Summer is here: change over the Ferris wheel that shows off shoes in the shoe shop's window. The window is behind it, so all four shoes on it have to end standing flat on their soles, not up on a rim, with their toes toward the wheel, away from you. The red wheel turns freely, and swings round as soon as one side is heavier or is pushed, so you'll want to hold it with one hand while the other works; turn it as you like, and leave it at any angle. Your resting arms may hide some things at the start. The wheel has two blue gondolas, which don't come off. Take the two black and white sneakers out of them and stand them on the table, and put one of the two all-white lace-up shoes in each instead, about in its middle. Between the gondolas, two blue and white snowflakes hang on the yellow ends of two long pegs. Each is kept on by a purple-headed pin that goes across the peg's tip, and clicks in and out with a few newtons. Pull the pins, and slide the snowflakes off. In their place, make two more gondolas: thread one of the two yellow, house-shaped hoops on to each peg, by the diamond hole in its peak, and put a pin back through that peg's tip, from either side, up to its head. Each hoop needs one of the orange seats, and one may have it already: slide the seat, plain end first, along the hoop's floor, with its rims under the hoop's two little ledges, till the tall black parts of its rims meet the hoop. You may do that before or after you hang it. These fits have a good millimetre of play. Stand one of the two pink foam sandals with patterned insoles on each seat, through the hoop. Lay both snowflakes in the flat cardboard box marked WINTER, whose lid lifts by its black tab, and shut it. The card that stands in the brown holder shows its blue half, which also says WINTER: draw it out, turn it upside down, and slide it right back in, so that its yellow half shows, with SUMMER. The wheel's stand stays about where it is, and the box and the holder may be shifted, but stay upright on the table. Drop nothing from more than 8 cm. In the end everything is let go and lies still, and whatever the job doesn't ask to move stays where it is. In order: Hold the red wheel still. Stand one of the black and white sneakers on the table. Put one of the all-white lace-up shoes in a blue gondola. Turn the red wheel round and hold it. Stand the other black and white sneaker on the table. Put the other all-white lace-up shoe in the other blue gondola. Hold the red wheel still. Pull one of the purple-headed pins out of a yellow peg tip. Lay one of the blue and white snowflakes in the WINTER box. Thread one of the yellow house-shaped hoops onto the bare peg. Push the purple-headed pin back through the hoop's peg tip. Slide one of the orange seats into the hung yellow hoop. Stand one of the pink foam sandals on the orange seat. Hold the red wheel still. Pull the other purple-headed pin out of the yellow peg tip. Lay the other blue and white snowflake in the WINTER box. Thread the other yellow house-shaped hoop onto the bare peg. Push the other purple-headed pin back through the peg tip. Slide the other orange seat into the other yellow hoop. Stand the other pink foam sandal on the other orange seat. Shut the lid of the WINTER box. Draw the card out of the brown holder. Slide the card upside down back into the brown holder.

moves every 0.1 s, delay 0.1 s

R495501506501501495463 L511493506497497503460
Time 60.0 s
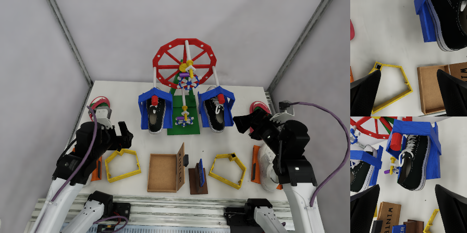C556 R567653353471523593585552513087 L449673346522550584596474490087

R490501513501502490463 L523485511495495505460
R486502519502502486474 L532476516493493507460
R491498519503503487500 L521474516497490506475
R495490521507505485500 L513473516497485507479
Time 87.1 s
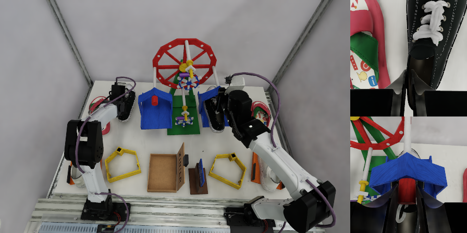C556 R551658384494527596600500507026 L428718407477572565597520511004

L499516500
L499518500
L500520500
L499521500
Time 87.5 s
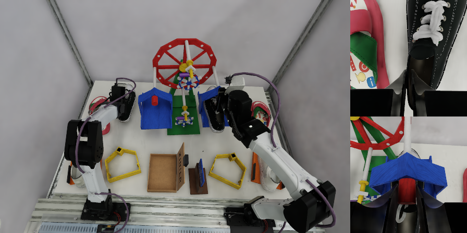C556 R551658384494527596600500507026 L428718408477572566597520512004

L500520499
L499519499
L500519499
L499519498497500500497
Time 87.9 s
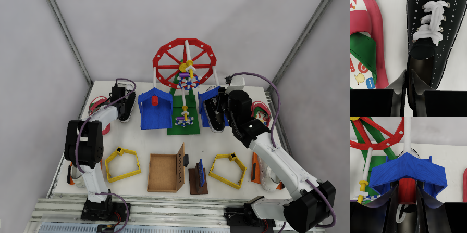C556 R551658384494527596600500507026 L428719408478571567597520512004

L500519498497500500497
L500519498497500500497
L500517498497500500497
L500511498
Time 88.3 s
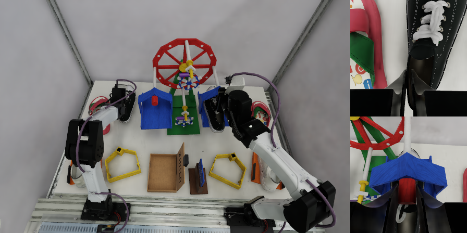C556 R551658384494527596600500507026 L428721408477571567597520512004

L500500500500500500497
hold
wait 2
L500500500500500500525
L500500500500500500525
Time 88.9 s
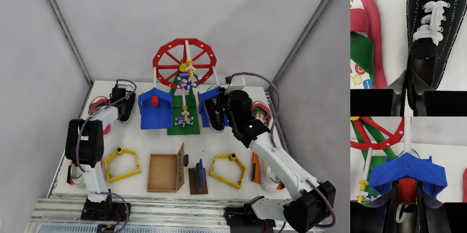C556 R551658384494527596600500507026 L428720409477570567597520512006

L500502499499500500522
L501507492495501500500
L501508491494501500500
L500508491495501500500
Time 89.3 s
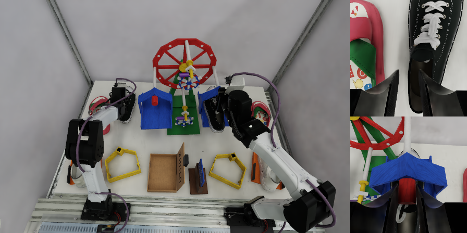C556 R551658384494527596600500507026 L428719410477568570597519513028

L500507491495501500500
L501504492496501500500
L502501491496501500500
L505488485496501500500
L509476480496501500500
L509465472496500500500
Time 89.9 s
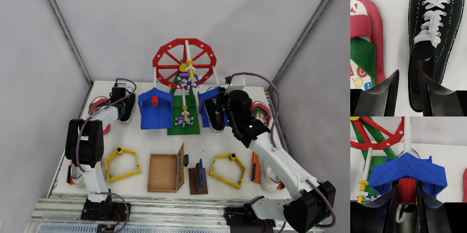C556 R551658384494527596600500507026 L428719408477570568597520513028

L511456471
L503461467500502499500
L494471461500502499500
L487483457499503498500
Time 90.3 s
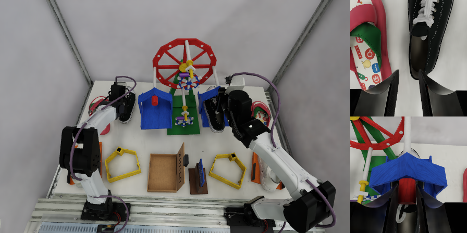C556 R551658384494527596600500507026 L430707400478571568598519512028

L485494453496505498500
L484497454496506497500
L485497454497507497500
L491497467498507498500
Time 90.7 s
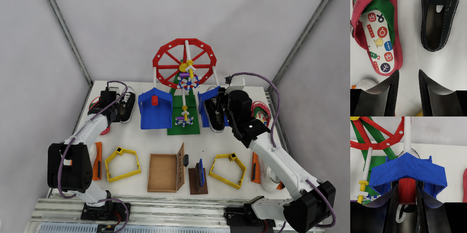C556 R551658384494527596600500507026 L423705385480573565598517510028

L492496468498508498500
L492498466498508497500
L489501457497508497500
L492500465498507497500
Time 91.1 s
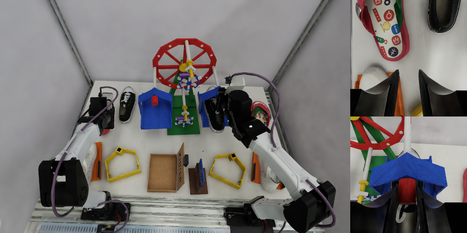C556 R551658384494527596600500507026 L419704375484575565599515508028

L494498467498507498500
L494500465497507498500
L490504457496506497500
L493503465497505498500
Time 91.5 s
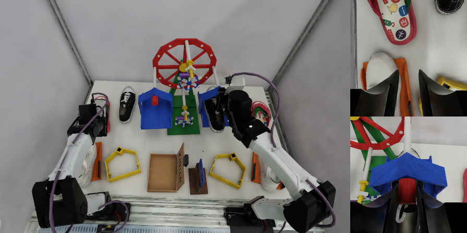C556 R551658384494527596600500507026 L414702364486575564599514506028

L494502465497505498500
L495503464496504498500
L492505456495503497500
L494504465496502498500
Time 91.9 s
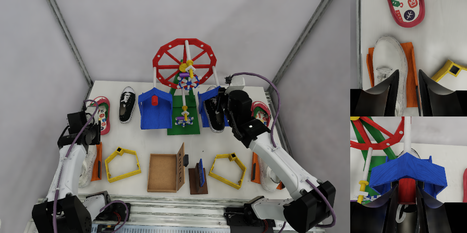C556 R551658384494527596600500507026 L409700353485576563599513508028

L496504465496502498500
L496506464496501498500
L492507456495499497500
L495505465496500498500
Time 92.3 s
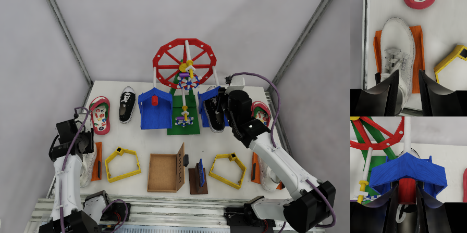C556 R551658384494527596600500507026 L405699342481577561598513513028

L497505466496501497500
L497507465496501497500
L494507460496499496500
L497506467497501497500
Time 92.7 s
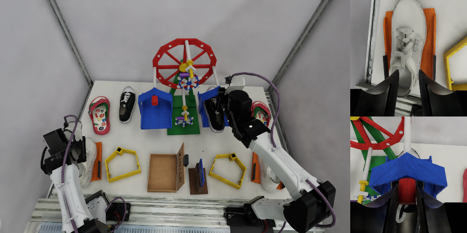C556 R551658384494527596600500507026 L399698331476578558597514521028

L502506474497504497500
L504507480497505496500
L502506481498504496500
L502504484499504497500
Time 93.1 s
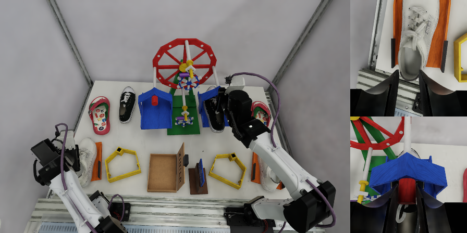C556 R551658384494527596600500507026 L397699322475580555596514525028

L503502489500505498500
L504501493501505498500
L504500495501505498500
L503500496501504498500
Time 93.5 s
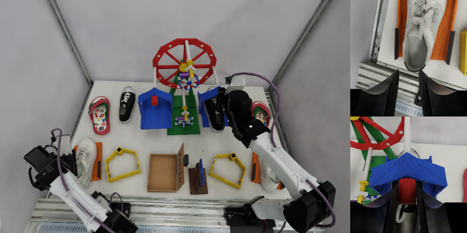C556 R551658384494527596600500507026 L396699317474581553596513526028

L503499496502504498500
L502498497502504498500
L503497499502504499500
L504497503503505499500
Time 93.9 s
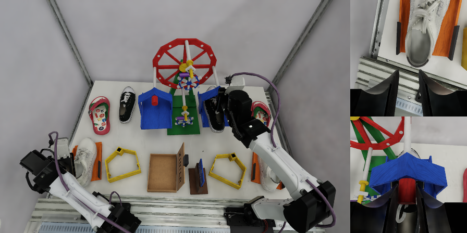C556 R551658384494527596600500507026 L395700314474582551595513527028

L504496505503505499500
L504496506503505499500
L503496505503504499500
L503496506503504499500
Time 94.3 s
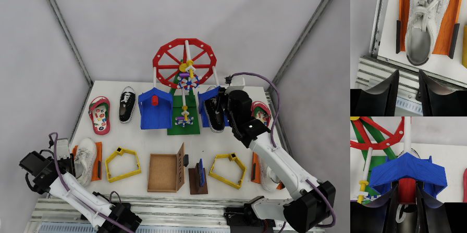C556 R551658384494527596600500507026 L396700314475582552596513525028

L502496505503504499500
L501496504502503500500
L500497502
L500498501
